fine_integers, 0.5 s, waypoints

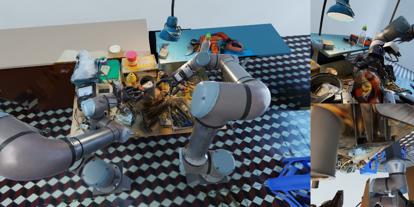R 428 -37 217, -39 84 -38, -91 -42 0, 87. L 396 63 280, 48 -82 -32, -77 -57 29, 43. Camera -118 30 1006, 50 -3 -86, -8 -100 -1
42790,-3656,21735,-18615,11872,12474,8727,39635,6315,28040,19508,-7485,11757,4309

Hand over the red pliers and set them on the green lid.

46462,-8800,19062,-21521,13609,9271,8760,44448,12171,27638,20189,586,9228,283
